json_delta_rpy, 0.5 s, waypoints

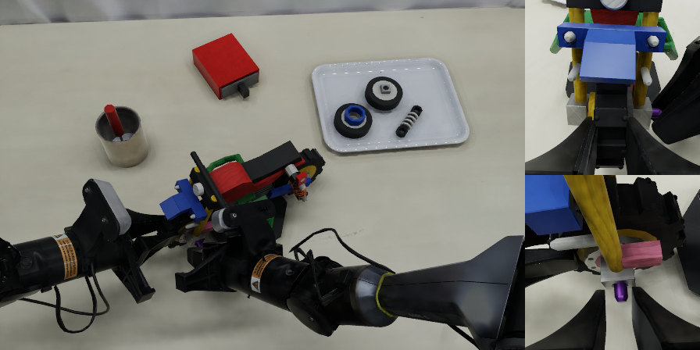R 228 71 69, 45 64 -62, 40 -77 -50, 17. L 254 123 93, 43 -74 -51, -87 -50 -1, 21. Camera -6 20 737, 47 -5 -88, -4 -100 4

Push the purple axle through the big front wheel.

{"right": {"position": {"x": -7.2, "y": -8.4, "z": 5.0}, "rotation": {"roll": -0.1, "pitch": -0.2, "yaw": 0.1}}, "left": {"position": {"x": -1.5, "y": -1.5, "z": -0.2}, "rotation": {"roll": -0.1, "pitch": -0.1, "yaw": -0.4}, "grip": 0.19}}
